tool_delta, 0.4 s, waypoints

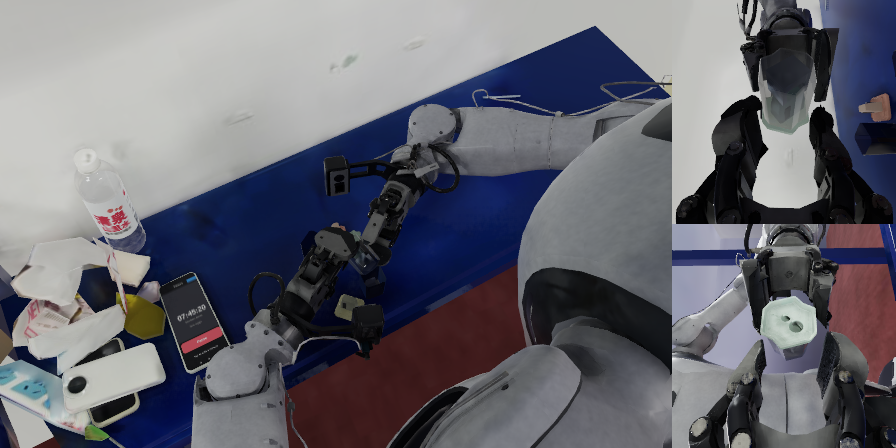R 47 718 439, -47 0 -88, 1 100 0, 51. L 10 715 442, 55 0 84, 0 100 0, 41. Camera 868, 0 83 56, 100 0 0

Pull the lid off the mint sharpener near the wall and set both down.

R493498512500510499501 L501500498500490500459
